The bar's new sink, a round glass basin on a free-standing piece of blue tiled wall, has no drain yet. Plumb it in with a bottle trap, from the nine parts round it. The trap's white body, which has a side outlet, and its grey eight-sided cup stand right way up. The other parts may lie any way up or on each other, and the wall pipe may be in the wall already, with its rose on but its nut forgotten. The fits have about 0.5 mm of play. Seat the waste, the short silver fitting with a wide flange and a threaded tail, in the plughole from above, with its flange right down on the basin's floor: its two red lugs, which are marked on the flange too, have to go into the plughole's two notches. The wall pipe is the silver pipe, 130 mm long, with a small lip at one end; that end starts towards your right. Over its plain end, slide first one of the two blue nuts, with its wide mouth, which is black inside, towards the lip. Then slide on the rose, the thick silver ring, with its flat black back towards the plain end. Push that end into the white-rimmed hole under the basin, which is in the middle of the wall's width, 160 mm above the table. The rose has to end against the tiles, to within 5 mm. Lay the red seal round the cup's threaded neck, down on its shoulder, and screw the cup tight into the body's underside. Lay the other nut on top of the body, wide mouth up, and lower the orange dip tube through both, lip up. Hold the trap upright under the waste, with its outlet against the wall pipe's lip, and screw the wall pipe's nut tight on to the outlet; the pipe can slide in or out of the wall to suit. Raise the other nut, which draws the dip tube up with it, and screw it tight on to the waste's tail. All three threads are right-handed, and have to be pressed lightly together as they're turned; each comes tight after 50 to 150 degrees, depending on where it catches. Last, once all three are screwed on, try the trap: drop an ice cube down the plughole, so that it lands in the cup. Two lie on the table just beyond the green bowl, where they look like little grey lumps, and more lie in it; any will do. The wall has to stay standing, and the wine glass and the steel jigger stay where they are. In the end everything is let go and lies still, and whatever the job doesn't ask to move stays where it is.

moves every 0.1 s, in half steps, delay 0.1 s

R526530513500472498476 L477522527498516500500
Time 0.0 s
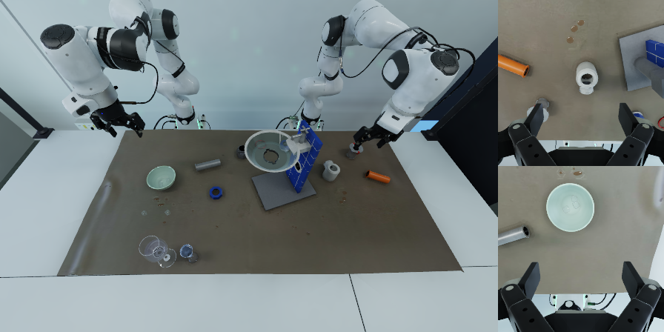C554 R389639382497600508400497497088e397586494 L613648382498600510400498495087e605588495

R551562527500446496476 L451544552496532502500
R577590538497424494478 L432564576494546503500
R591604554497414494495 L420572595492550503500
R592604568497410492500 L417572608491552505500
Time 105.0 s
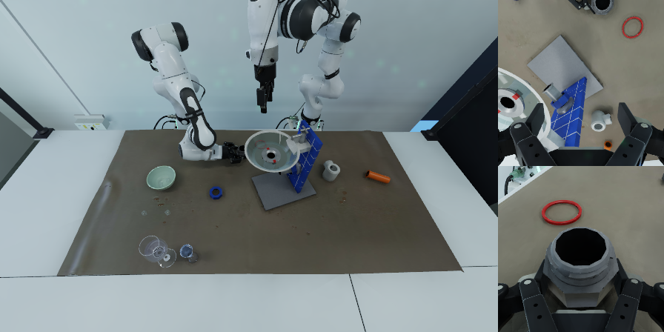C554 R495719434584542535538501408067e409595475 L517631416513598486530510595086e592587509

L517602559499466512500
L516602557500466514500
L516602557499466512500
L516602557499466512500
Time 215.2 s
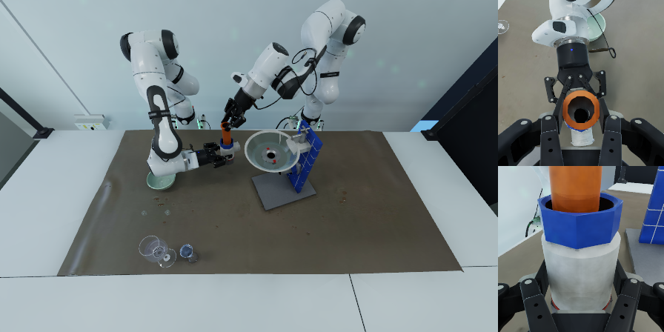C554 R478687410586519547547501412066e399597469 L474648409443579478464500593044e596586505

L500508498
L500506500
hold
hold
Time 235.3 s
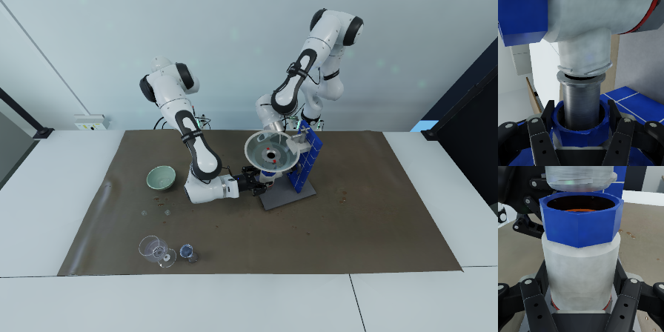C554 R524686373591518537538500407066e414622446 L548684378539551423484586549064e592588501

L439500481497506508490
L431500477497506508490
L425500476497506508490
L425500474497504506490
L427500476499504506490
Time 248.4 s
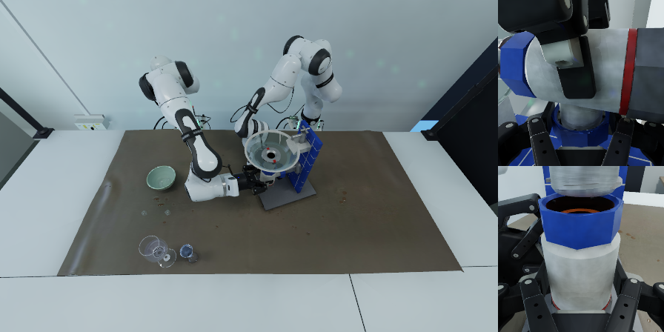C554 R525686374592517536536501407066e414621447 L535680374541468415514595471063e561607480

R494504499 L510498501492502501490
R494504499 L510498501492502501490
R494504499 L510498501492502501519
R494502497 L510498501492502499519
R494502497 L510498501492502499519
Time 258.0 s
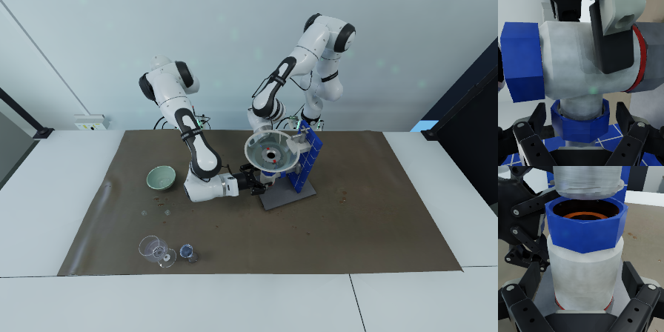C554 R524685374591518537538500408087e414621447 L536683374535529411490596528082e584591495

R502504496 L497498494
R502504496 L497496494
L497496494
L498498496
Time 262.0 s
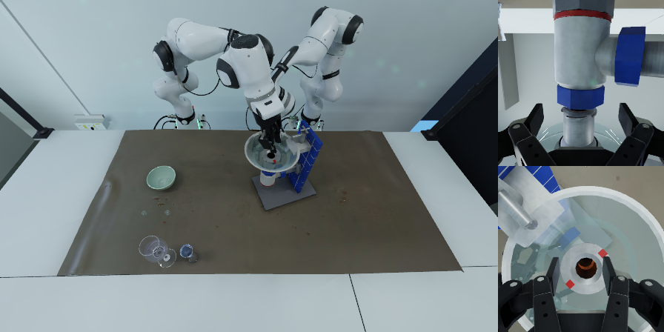C554 R524640371534593487458503409050e427602471 L521668377495511401600502495087e593587504

R478542502497502506500 L495514456504504498500
R479528506497500506500 L495512456504504498500
R477520509497500506500 L495512456
R477512509497500506500 L496510468
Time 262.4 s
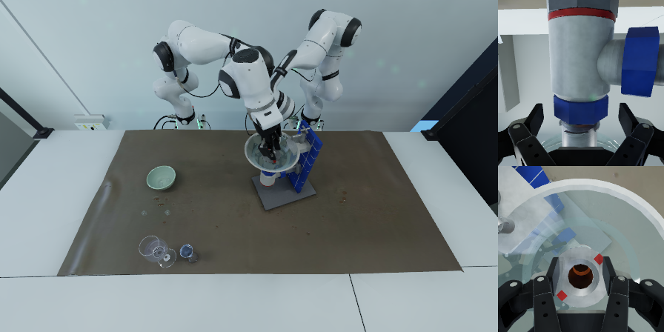C554 R525646370534593487457503410050e428602471 L520669371495511401600500495087e590588500

R475508511497500506500 L498508480
R475504511497500506500 L497506490
R475500511497500506500 L498504496
R475498511497500506500 L500504496
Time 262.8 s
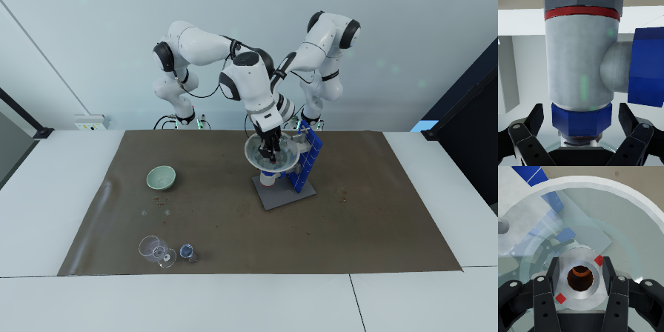C554 R525648370533593487457503410050e427602471 L520670368495511401600500495087e588589498

R475498511497500506500 L500504498
R475498511497500506500 L502502498
R477500511497500506500
R483502510
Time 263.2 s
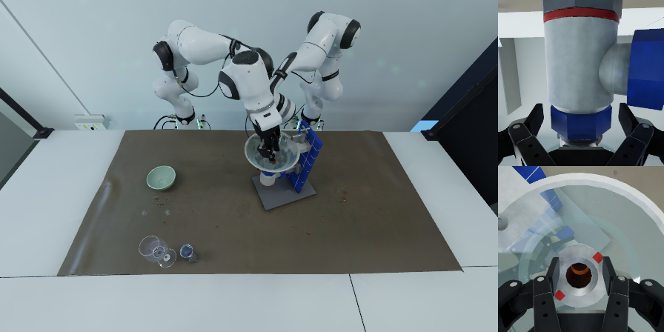C554 R523647370533594486457502410050e427602472 L520670368494513401600500494087e589589498

R489504509 L496498502
R496506504 L496498504
R500506500 L498498504
R504504498
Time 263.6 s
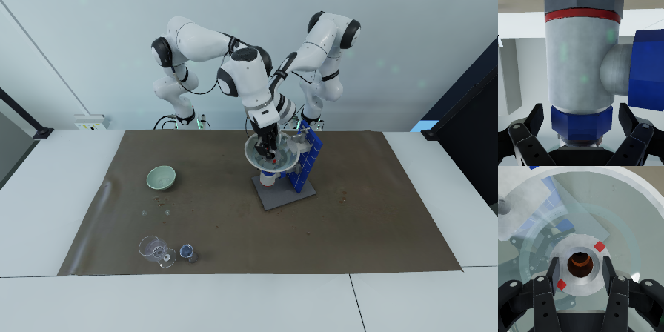C554 R521647372531594485457500410050e426600474 L520670368493513401600500493087e589589498

R504502496
R504498496
R504498496
R504498496
R504498496
R504498496
R504498496
R504498496
R504500496
R504500498
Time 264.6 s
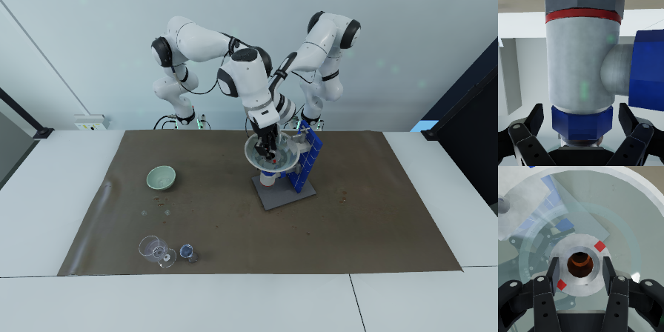C554 R521647371531594485457500410050e426600474 L520670368493513401600500493087e589589498

R504502498
R504502498
R504504498
R502504498
hold
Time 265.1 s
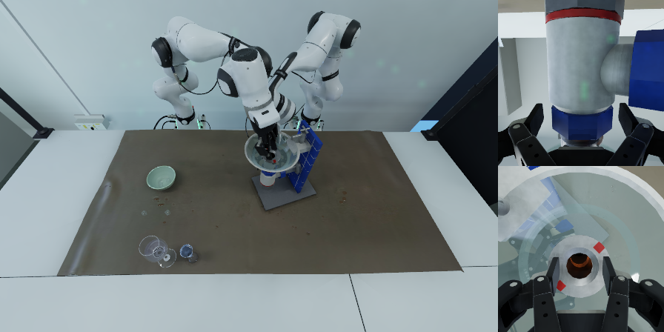C554 R521647371531594485457500410050e426600474 L520670368493513401600500493087e589589498

hold
R500506502
R500510502
R500514502
R500518502
R500522502
R500522502
R500526502
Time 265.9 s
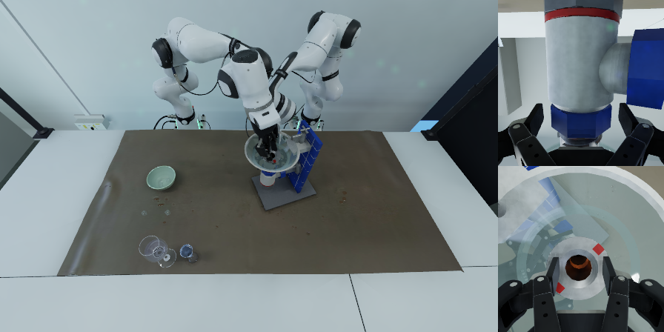C554 R522648371531594485457500410050e426600474 L520670368493513401600500493087e589589498

R500530502
R498534502
R498538504
R498542504
R497544506
R497546506
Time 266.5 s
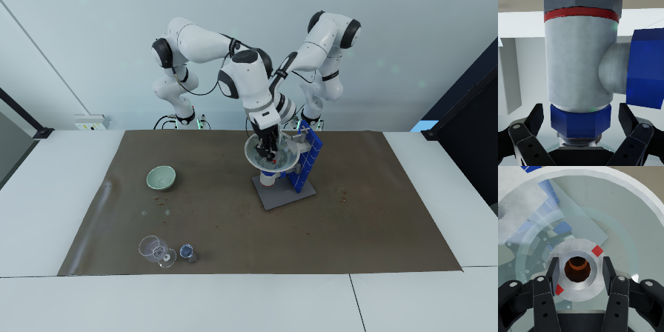C554 R522648370531594485457500410050e426600474 L520670368493513401600500493087e589589498

R497548508
R495548509
R495550509
R495550509
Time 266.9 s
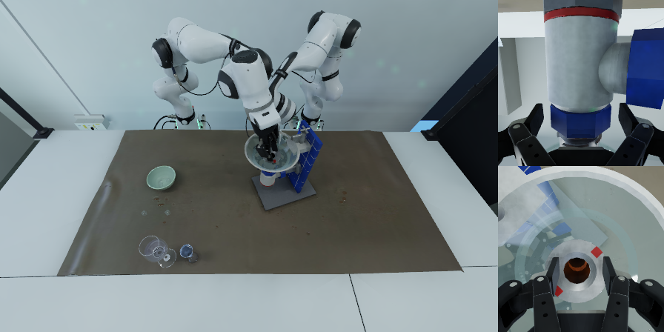C554 R522648370532594484457499410050e426600474 L520670368493513401600500493087e589589498

R495552509 L498500498500500500460
R495552509 L498500498500500500460
R495552511 L498500498500500500460
R495554511 L500500498500500500460
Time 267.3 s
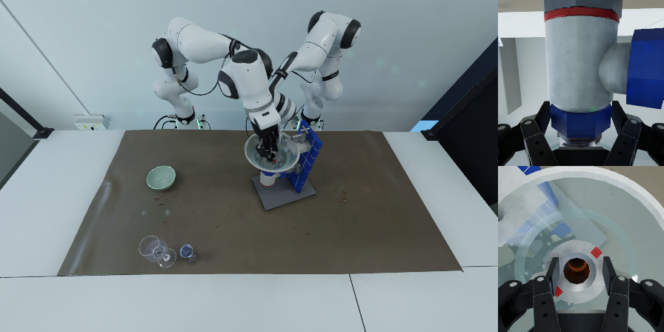C554 R522648370532594484457499410050e426600474 L520670368493513401600500493066e589589498

R495554511 L500500498500500500460
R495554511 L500500498500500500460
R493554511 L500500498500500500460
R493554511 L500500498
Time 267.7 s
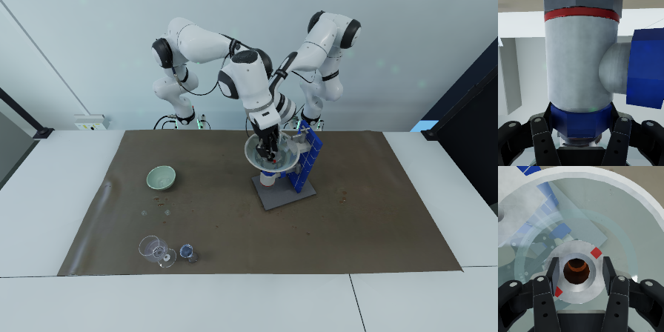C554 R522648370532593484457499410050e426600474 L520670368493513401600500493060e589589498

R493554511 L500500498
R493554511 L500500498
R493554511 L498500498
R493554511 L498500498
R493552511 L498500498
R493552511 L498500498
R493552511 L498500498
R493552511 L498502498
R493552511 L498500498
R493554511 L498500498
R493554511 L498500498
R493554511 L498496498
R493554511 L498488498
R493554511 L498478498
R493552511 L498472498
R493552511 L498462498
R493552511 L498454498
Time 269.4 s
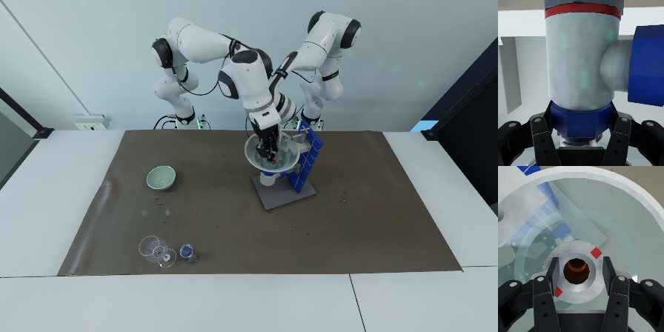C554 R522648370532593484457499410050e426600474 L520669368493512401600501493060e589589498

R493552511 L498450498
R493554511 L498450500
R493552511 L500460500506490499490
R493552511 L504464498504478500490
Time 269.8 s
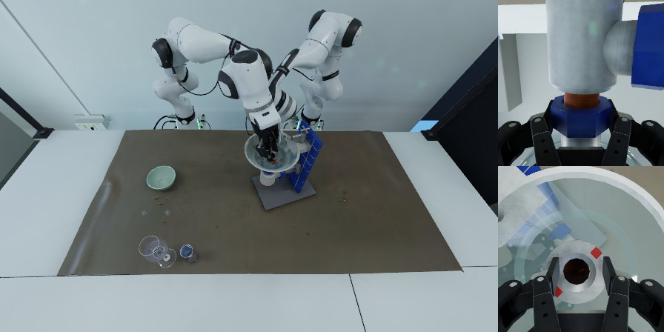C554 R522648370532593484457499410050e426600474 L520666368493512401600501493060e590588499

R493552511 L504464498502470498490
R493552511 L504464496498466496490
R493552511 L501466494496484496490
R493552511 L499466494496504496490
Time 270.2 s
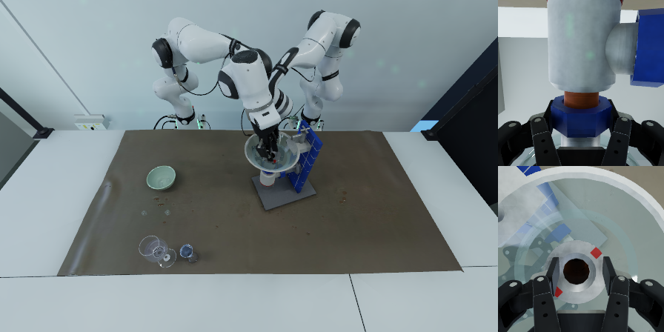C554 R522648370532593484457499410050e426600474 L520666368504515401600502505060e589589499

R493552511 L497468494496518498490
R493552511 L496468496498528498490
R493552511 L500468498498510500490
R493552511 L502466498498488502490
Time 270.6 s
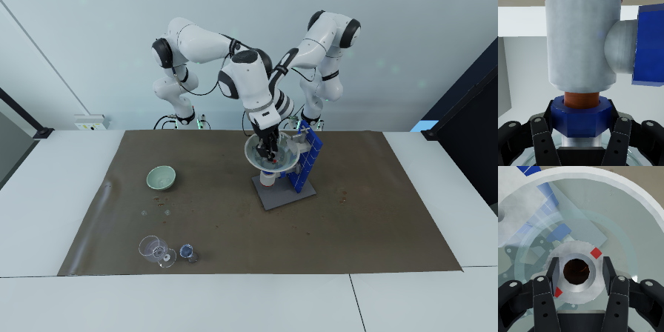C554 R522648370532593484457499410050e426600474 L520666368499514401600500499060e589589499

R493552511 L506466499498468502490
R493554511 L506466497498458500490
R493552511 L506466497496452496490
R493552511 L508468497496450496490
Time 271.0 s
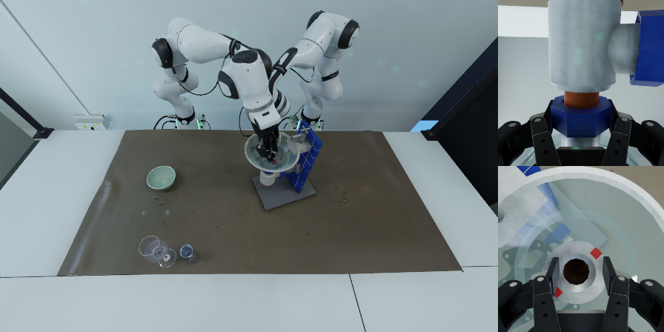C554 R523648370532593484457499410050e426600474 L520666368511516402599502511060e587589498

R493552511 L508470499496450496490
R493552511 L508472499498450496490
R493552511 L506474501500450496490
R493552511 L506476501502450496490
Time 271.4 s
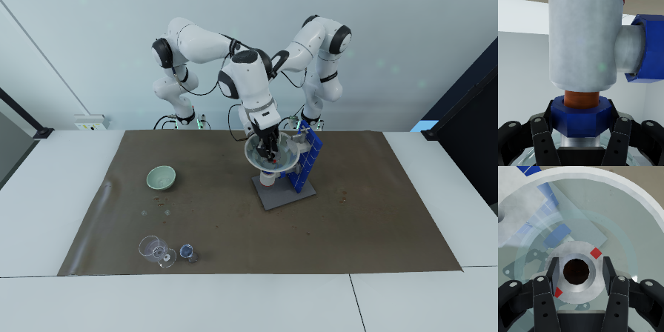C554 R523648370532593484457499410050e426600474 L522666368533514407594503534060e579593493

R493552511 L506476501502450496490
R493552511 L506478503504448496490
R493554511 L506480503504448496490
R493554511 L506480503504446496490
